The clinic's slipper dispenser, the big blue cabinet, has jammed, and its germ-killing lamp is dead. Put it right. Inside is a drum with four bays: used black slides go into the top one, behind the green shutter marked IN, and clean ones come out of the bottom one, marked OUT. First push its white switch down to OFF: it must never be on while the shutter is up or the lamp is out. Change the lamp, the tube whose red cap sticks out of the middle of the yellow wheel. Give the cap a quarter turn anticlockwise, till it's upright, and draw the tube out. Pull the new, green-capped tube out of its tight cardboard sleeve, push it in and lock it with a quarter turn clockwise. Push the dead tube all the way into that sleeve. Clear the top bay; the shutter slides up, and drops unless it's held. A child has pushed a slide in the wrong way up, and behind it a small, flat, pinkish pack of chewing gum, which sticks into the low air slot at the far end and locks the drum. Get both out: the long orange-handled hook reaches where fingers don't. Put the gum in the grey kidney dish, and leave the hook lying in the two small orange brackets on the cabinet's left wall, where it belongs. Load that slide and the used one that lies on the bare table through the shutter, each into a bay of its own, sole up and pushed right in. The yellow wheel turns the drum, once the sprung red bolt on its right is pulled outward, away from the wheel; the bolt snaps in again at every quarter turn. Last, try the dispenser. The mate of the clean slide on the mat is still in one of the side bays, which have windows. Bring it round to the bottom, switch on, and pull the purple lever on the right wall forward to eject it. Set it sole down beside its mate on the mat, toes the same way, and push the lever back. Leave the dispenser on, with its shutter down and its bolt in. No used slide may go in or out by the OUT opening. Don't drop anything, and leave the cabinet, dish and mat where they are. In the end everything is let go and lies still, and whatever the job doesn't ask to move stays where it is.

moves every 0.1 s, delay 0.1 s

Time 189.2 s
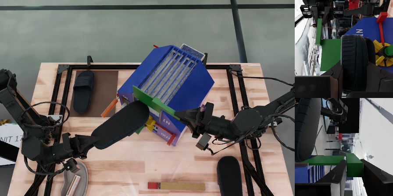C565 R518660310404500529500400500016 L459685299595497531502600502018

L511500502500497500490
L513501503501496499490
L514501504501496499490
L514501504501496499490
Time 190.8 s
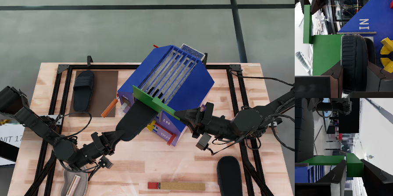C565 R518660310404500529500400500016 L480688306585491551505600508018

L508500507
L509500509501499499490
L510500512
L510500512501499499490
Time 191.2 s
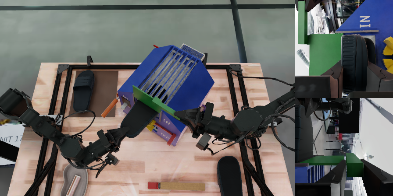C565 R518660310404500529500400500016 L483689310584490553506599509018

L509500511
L509500511501499499490
L509500511
L508500509501499499490
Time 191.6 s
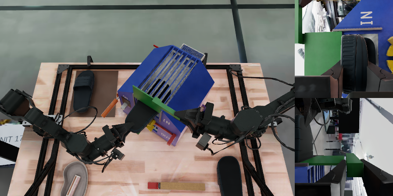C565 R518660310404500529500400500016 L487689315583489554506599510018

L507499510
L508500510
L509499512
L509499512
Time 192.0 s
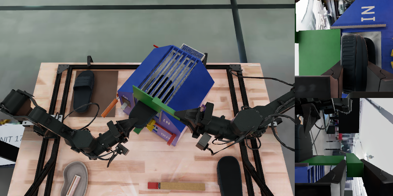C565 R518660310404500529500400500016 L490689319583488554507599511018

L508499512
L508499512
L509499512
L507498510
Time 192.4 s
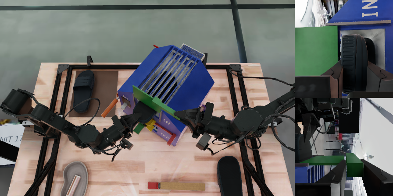C565 R518660310404500529500400500016 L494689324583489554507599511018

L504498505500500499516
L501499501501500499516
L500500500501500500513
hold
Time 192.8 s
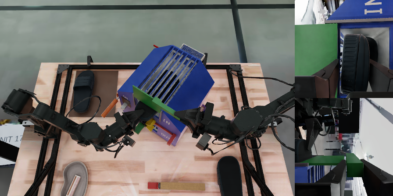C565 R518660310404500529500400500016 L495689325583487554508599511032

hold
hold
hold
L495501496
L490501494
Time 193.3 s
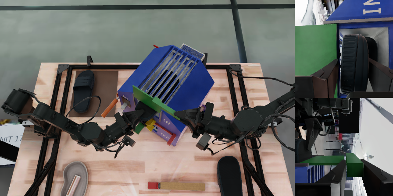C565 R518660310404500529500400500016 L494689324583488554507599511033

L488503492
L487503493
L487503492
L491502494
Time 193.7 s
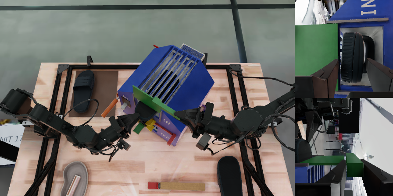C565 R518660310404500529500400500016 L489690321583488554507599512033

L499502496495499504481
L504502498490498508481
L506503498488497510487
L506504499489497511500
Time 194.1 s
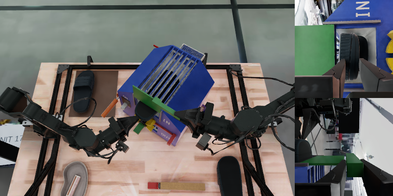C565 R518660310404500529500400500016 L490691320582501557498600501015

L507501505494498506500
L508500510
L508501512
L509500512
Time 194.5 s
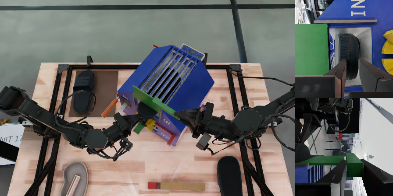C565 R518660310404500529500400500016 L492691323581508558492600496014

L509501512
L508500511
L508500511
L509500512
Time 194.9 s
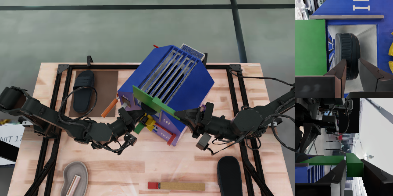C565 R518660310404500529500400500016 L496692327581509558493600495014

L509500513
L509499512
L509500512
L508500511
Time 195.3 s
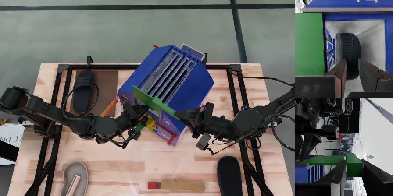C565 R518660310404500529500400500016 L499692332581509558492600495014

L505500506
L502500502
L496501496
L491500492
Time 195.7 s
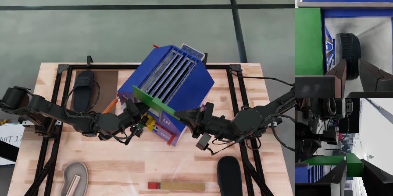C565 R518660310404500529500400500016 L500692334581509558492600495014

L490500491
L491501492
L493501494
L484489489500500500510
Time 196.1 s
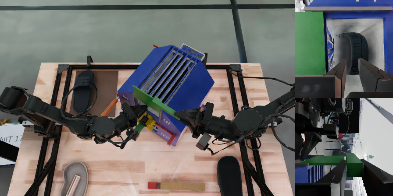C565 R518660310404500529500400500016 L497692330581509558492600496014

L475478483500500500510
L482484488500500500506
L493495497
hold
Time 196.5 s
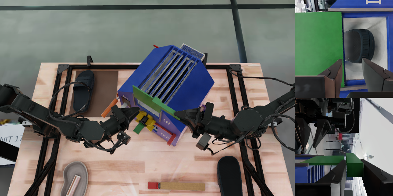C565 R518660310404500529500400500016 L490686326581509558492600496023

hold
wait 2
R500502500 L500501500494498496500
R500505500 L499503500488497491500
R500506500 L498503499485496488500
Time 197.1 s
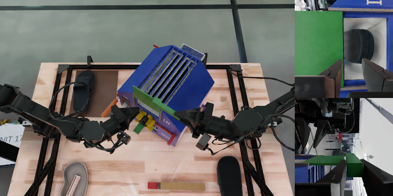C565 R518661310404500529500400500016 L490686326580509559498599488023

R500506500 L498505500485496488500
R500506500 L498505500485496488500
R500507499 L498505500485496488500
R500506500 L498505500485495489500
